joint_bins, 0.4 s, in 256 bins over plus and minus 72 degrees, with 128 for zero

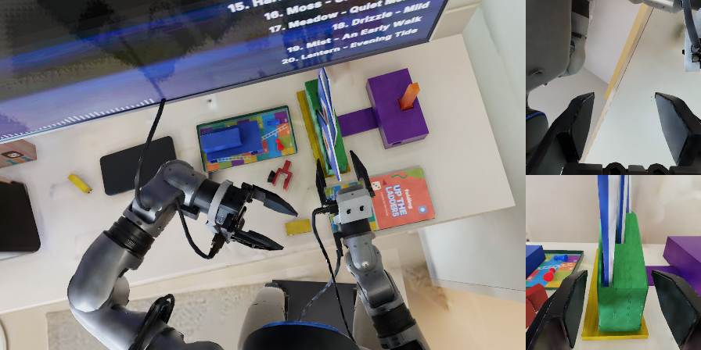R joints -9 -2 24 -7 3 1 -11, 328 -35 50, 96 26 -3, 26 -96 0, 53. L joints -68 74 -62 -2 96 -16 81, 203 45 176, -37 -93 -6, 87 -32 -38, 53. Camera 156 -6 850, 18 12 -98, 3 -99 -12

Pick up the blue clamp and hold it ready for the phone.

151 120 134 105 125 129 127 170 128 133 129 119 121 126 113 255
